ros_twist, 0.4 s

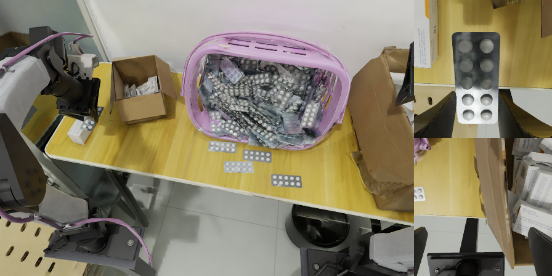R 276 -359 313, 47 -2 -88, -3 -100 1, 87. L 281 388 140, 39 -2 -92, -2 -100 1, 36. Camera -121 17 716, 54 7 -84, 12 -99 0

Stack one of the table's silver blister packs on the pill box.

right_twist: {linear: {x: 0.000, y: 0.000, z: 0.000}, angular: {x: 0.00, y: 0.00, z: 0.00}}
right_gripper: {position: 0.087}
left_twist: {linear: {x: 0.026, y: 0.019, z: 0.006}, angular: {x: -0.01, y: -0.01, z: -0.08}}
left_gripper: {position: 0.029}
